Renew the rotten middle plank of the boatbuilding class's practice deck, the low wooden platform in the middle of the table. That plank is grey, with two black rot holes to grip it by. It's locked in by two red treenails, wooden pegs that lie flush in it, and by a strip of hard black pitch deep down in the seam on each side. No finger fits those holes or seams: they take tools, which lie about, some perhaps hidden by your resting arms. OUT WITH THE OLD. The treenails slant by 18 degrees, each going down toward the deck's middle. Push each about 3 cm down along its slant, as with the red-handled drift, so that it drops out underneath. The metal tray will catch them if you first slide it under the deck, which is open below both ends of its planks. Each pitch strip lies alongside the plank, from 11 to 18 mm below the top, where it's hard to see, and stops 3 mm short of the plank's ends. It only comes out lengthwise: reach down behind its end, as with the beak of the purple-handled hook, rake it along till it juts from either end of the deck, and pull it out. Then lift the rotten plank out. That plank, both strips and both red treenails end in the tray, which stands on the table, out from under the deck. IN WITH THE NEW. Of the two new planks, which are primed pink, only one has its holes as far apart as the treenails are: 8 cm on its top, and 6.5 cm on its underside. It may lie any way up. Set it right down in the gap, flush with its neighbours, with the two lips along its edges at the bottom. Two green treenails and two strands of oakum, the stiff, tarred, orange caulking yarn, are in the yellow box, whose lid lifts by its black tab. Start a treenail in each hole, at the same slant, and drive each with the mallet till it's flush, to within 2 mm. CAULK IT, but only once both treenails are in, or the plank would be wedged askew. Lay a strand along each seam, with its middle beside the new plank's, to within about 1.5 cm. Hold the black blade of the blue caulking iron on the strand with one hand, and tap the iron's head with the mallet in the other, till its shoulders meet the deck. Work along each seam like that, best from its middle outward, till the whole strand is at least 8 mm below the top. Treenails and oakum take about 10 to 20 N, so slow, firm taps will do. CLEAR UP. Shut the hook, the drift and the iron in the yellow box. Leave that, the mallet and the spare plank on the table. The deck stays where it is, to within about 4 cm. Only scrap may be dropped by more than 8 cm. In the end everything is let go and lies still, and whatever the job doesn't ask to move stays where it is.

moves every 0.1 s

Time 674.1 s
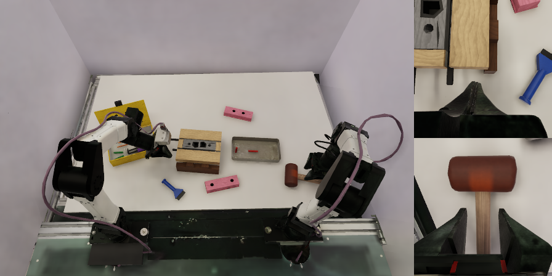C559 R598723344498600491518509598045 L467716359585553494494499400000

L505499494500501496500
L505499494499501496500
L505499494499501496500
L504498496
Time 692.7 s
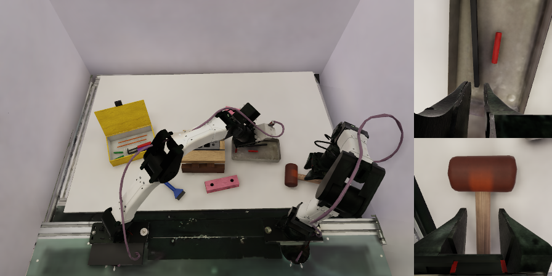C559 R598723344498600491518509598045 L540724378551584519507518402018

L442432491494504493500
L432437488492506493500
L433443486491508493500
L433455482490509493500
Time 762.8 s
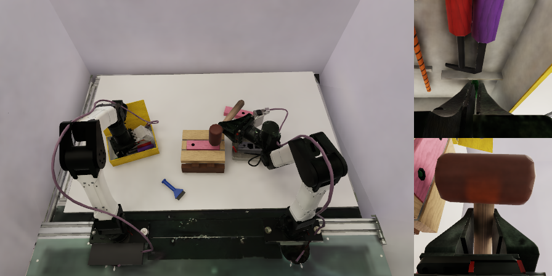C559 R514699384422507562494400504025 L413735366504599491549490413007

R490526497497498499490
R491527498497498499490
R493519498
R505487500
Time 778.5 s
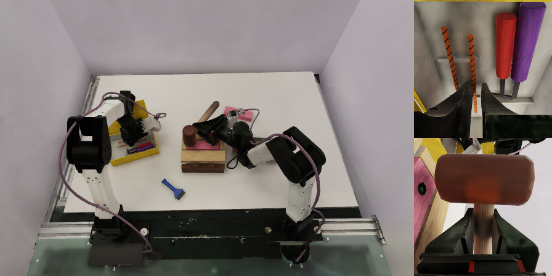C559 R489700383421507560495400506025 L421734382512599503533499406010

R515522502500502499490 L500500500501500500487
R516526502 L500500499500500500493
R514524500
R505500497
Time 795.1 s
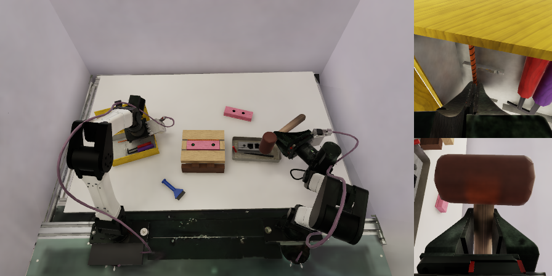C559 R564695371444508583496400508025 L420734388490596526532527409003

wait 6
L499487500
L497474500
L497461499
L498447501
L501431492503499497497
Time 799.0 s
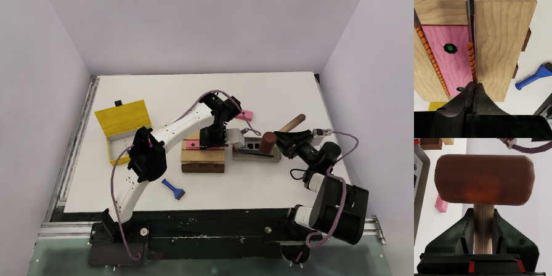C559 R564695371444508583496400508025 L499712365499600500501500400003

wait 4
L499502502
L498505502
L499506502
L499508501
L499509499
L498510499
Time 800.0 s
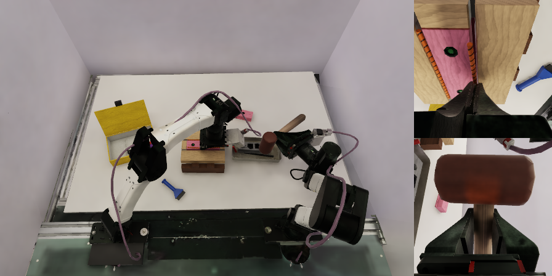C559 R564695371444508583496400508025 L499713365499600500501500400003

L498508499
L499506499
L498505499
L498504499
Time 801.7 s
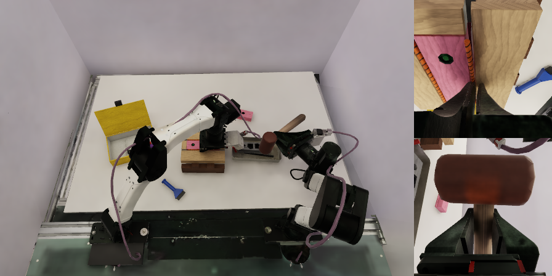C559 R564695371444508583496400508025 L498715364498600499501499400006

L500498500
L500498500
L500498500500500499508
L500498500500500500508
L500498499500500500506
L499498498
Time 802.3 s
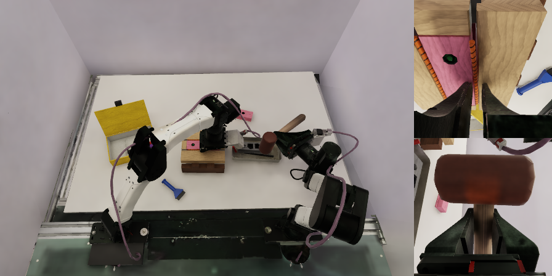C559 R564695371444508583496400508025 L499715365499600500501500400014

L500498498
L500498498
L500498498
L500499498
L500499498
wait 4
L501494498
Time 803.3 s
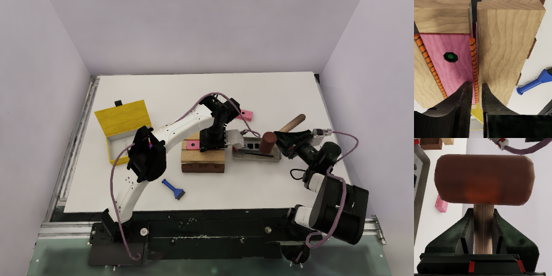C559 R564695371444508583496400508025 L499715365499600500501500400014

L501488497
L497483495500492500500
L493480496501483499500
L488484491501471500500
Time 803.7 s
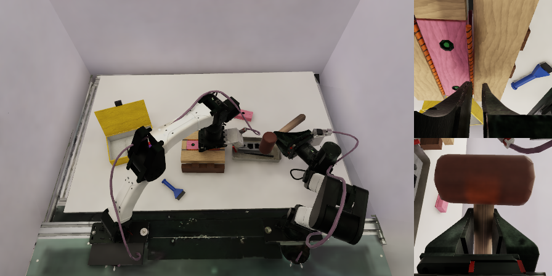C559 R564695371444508583496400508025 L497712363498600499508500400014

L486486487502461499500
L483490484502454500500
L481495483501450500500
L485499487502448500506
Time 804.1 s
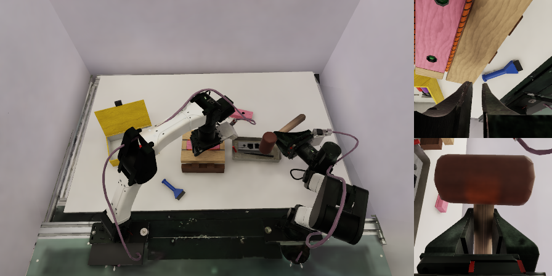C559 R564695371444508583496400508025 L492707356498600499544500410015

L488502489503447500506
L490503490504447499505
L490504490504447499500
L490505491505447499500
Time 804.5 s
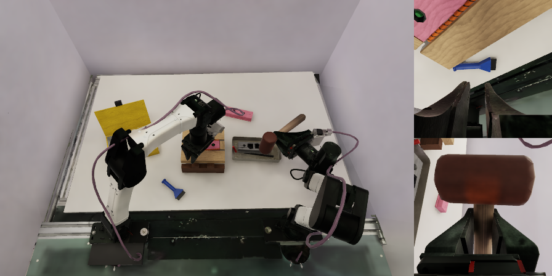C559 R564695371444508583496400508025 L487707350497600498580501440020

L490506493505446499500
L489509493505446499500
L487512494505446499500
L485515494506447499505
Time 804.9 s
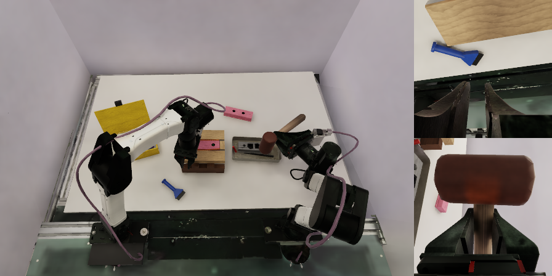C559 R564695371444508583496400508025 L482709344498600498599502484021

L484516495506447499505
L482519495506447500505
L480522495506447500500
L478526496506448500500
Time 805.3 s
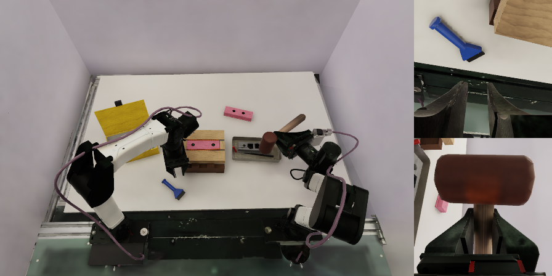C559 R564695371444508583496400508025 L474713337498600499595502531026

L477528495506450500500
L480528499506455500500
L483527501506460501500
L488529505505468501500
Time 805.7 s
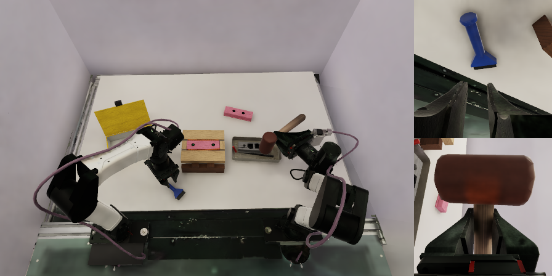C559 R564695371444508583496400508025 L467720332498600500575502566026

L491530506505474501500
L495523509504483501500
L498515511504489502500
L500507514504493501500
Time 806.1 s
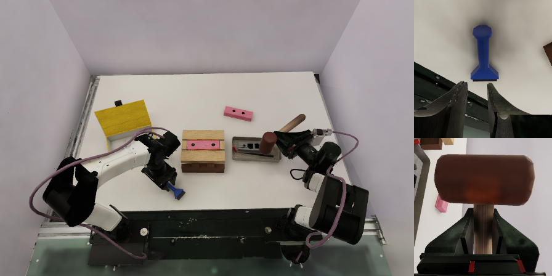C559 R564695371444508583496400508025 L466725331498600501565500576026

L499506512503495502500
L497506509502496503500
L496506508502497503500
L496505506501497503500
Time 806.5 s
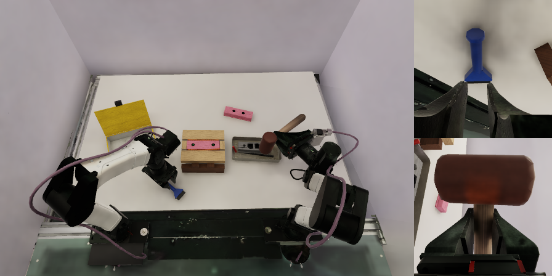C559 R564695371444508583496400508025 L466726333498600504563498578026

L497505504500498503500
L498504501
L499502500
hold
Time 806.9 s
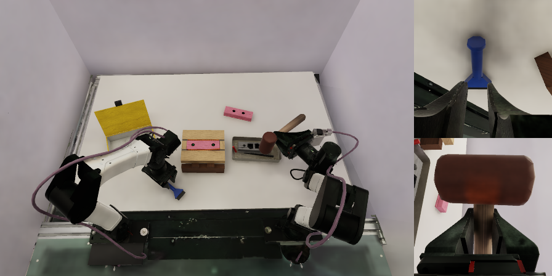C559 R564695371444508583496400508025 L465727334495600503561500579026

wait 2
L502508499
L504517498500501499500
L503523498
L502526496
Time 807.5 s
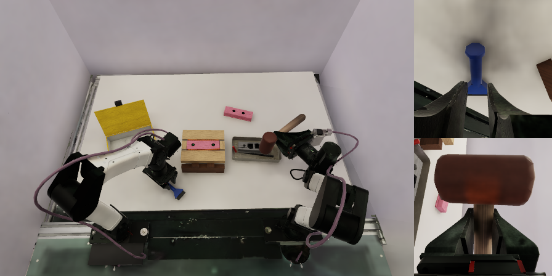C559 R564695371444508583496400508025 L465731334495600503561500579026

L503519498
L504513500
L503508500
L502506498
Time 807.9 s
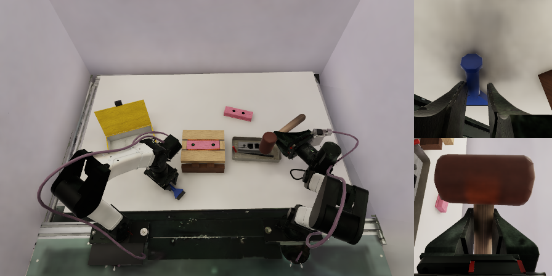C559 R564695371444508583496400508025 L465735335496600504561499579026

L501504496
L501504495
L500503495
L500503495
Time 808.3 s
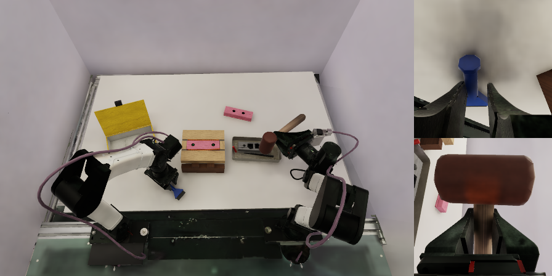C559 R564695371444508583496400508025 L465735335496600505561499579026

L499503495498501500473
L500502496499501500473
L501501497499501500484
L501501497499501500487
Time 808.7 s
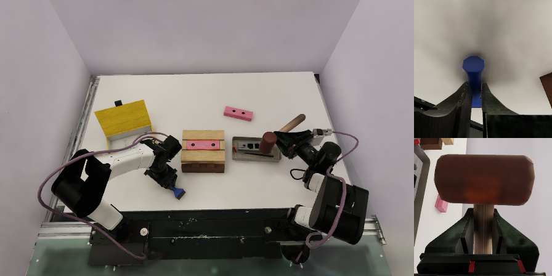C559 R564695371444508583496400508025 L465735334496600504561499579014

L501501497499501500487
L501501497499501500487
L501501497
L501501498
L501501497
L501501497
L501501498
L500501498
L500501498
L500501498
L500501498
L500501498
L500501498
L500501498
L500501498
R498500500 L501487498
R497500500 L500474498
R497500500 L506452500502499500490
L512431507507497499490
L520412512514496498490
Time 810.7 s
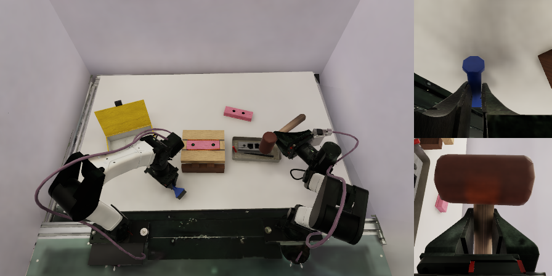C559 R564695371444509583496400508025 L468725333496600505562499578014

L518407510518494499490
L518419518524500499490
L519433528529505499490
L521451544534512499490
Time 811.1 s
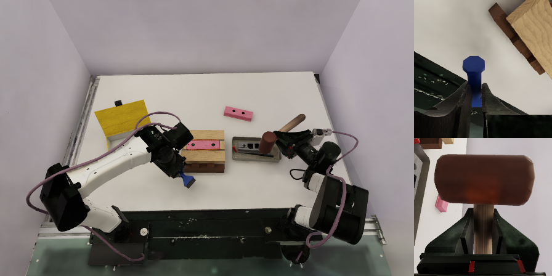C559 R563695372445509583496400508025 L477705337500597524566482573014

L525461555538516499490
L529466565542520498490
L533466571546522498490
R490495502501497500490 L532468574547522499490
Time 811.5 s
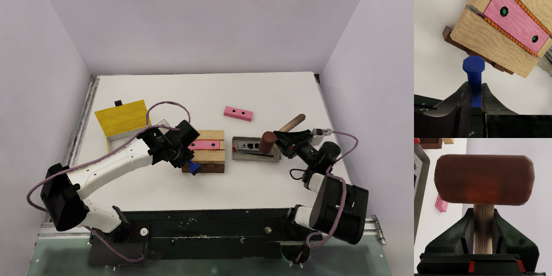C559 R563695372445509583496400508025 L484701350507586551579464550013

R480490506501494500490 L528469573546521501490
R462480513501489500490 L525460570548517504490
R451470522501486500490 L522451568551514506490
R444462529501484500490 L516446564553509510490
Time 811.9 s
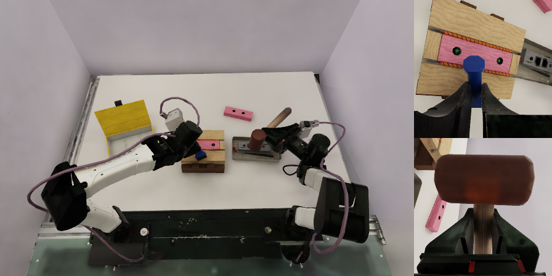C559 R550689374433507574494400504025 L490699364516564575589458517013

R441463533499484501490 L510443560553505511490
R442471533496485501490 L507441553552501513490
R442476533494486501490 L505439547552498514490
R449479529494488500490 L506445534547494516490
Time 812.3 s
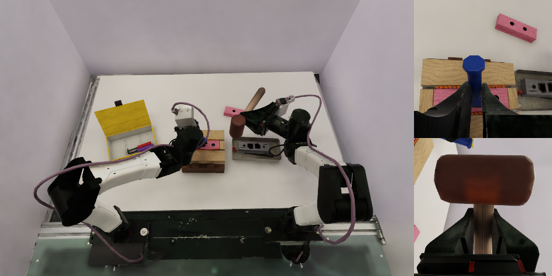C559 R529678382419506559494400501025 L493695376515533593596474493013

R454479527495489500490 L507452522542491517490
R466484522496492500490 L508466508534489515490
R474488518496494500490 L505478498527487513490
R481493514496495500490 L499485498520487507490
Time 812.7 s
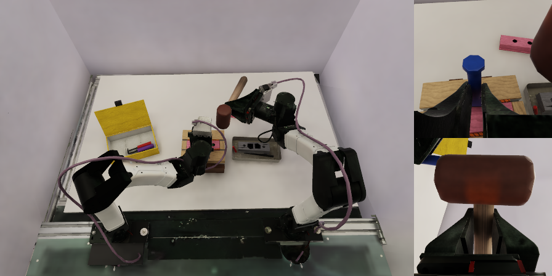C559 R517673387414507550493400502025 L500697376510511599599501490014

R483493513497496500490 L494487501515488501490
R489495510498497500490 L490486506511490495490
R493496507 L490487507509492492490
R498498505 L491486506507494492490
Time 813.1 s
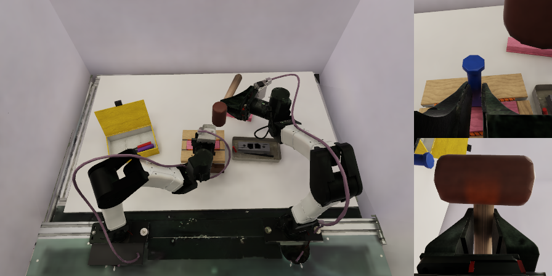C559 R514672388412508547493400503025 L499699375505504600600505495014

R499498505 L493486506505495493490
R499497505 L494486505504496495490
R499496506 L494485505504496495490
R499497505 L495486505504496495490
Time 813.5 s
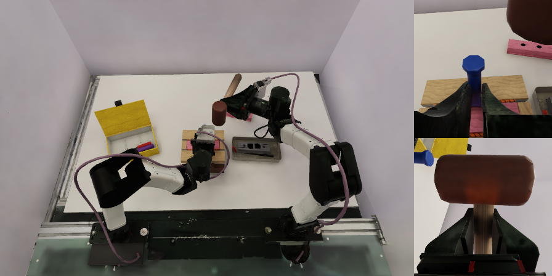C559 R514672389412508547493400504025 L499699375504503600600504496014

R500498503 L495486505504496495490
L496487505503497496490
L497489504502498496490
L499491503502499497490
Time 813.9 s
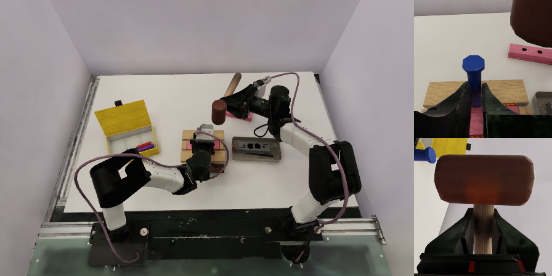C559 R513671390412508547493400504025 L498697376502501600600502498014

L500492502
L501493502
L501495502
L501496502
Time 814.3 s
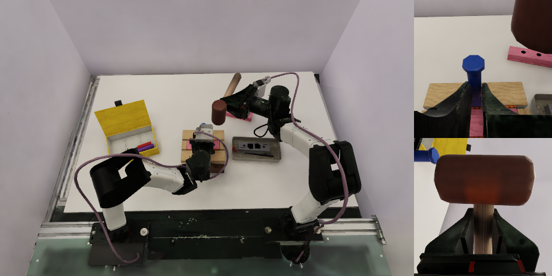C559 R513671389412508547493400504025 L498697376502500600600500498014

L501496502
L501496502
L501496501
L501497501
L501498500
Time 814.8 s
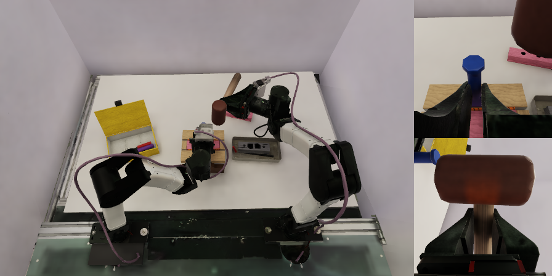C559 R513671389412508546493400504025 L498696376501499600600500499014

L501498500
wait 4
R491501500 L499502500499500501490
R482501501502500502490 L497504500499499501490
R476503502 L497506500
R471503501 L497507500
R472500502503502501490 L498509500
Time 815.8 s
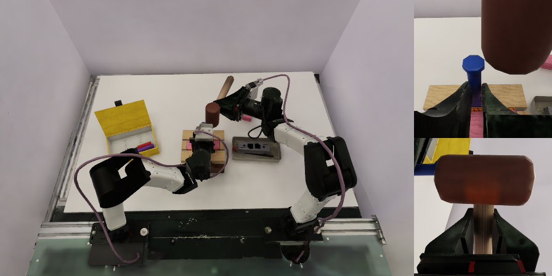C559 R506675388411509544493400506025 L498696376501499600600500499014

R473496504504503502490 L498511500
R482493506504504502490 L498512500
R490493506504504502490 L498514500
R498494505504504501490 L498515500
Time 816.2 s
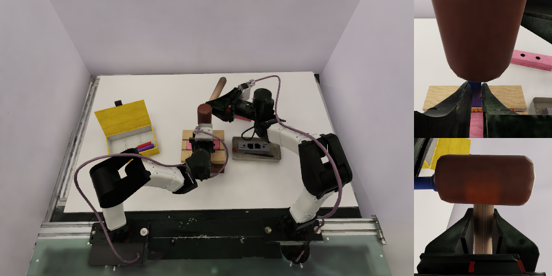C559 R501675388410509544493400506025 L498695377501499600600499499014

R500494505504504501490 L498517499
R500494504504503501490 L498517499
R499494503504503501490 L498517498
R499494502504502501490 L498517498
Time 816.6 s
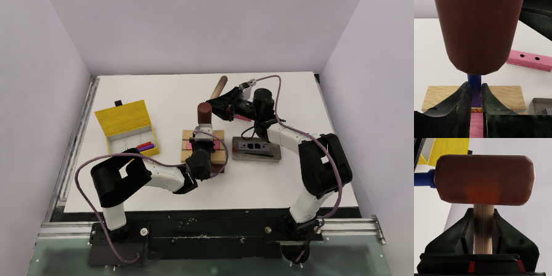C559 R501675390412508546494400505025 L498695377501498600600498499014

R499495501503501501490 L498518498499499503490
R499497499 L497519498498499503490
L497519498498499503490
R499521499 L497517498498500503490
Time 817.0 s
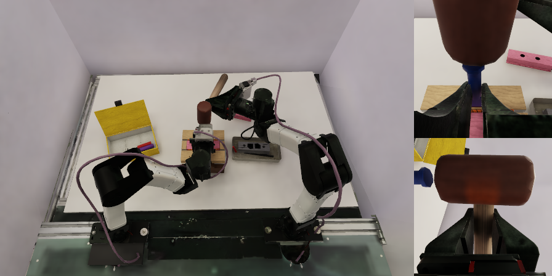C559 R501673390412505547495400502025 L498696377501498600600498499014

R499544499 L497516498498500503490
R500544499 L497518498498500503490
R501539498496500499490 L497521498498500503490
R502503496497500498490 L498514498
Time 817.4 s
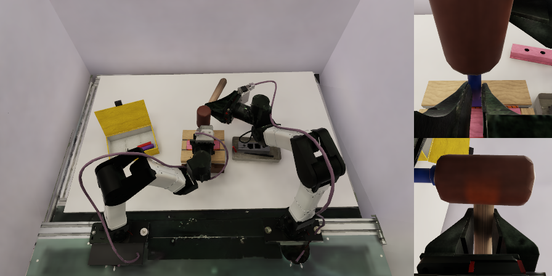C559 R500680391412503547497400501025 L498699377500500600600501500014

R502477495498500498490 L499507498
R502478495497499497490 L498508498
R502479495498499498490 L498508498
R502506495 L498509498
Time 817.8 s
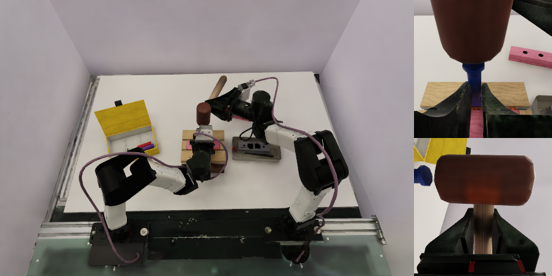C559 R500676391412504547496400503025 L498699377500499600600499500014

R502537496 L498510498
R502540496 L498512498
R502536497498500498490 L498513498
R502499496498500498490 L499510498
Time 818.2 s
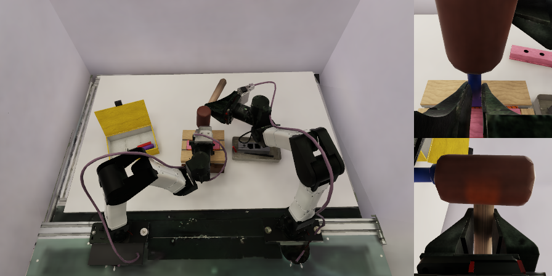C559 R500680391412502547498400501025 L497700377500498600600499500014

R502475495498500496490 L499508499
R503477495497500496490 L499508499
R503478495499500497490 L500508499498500503490
R503506495 L500508499498500503490
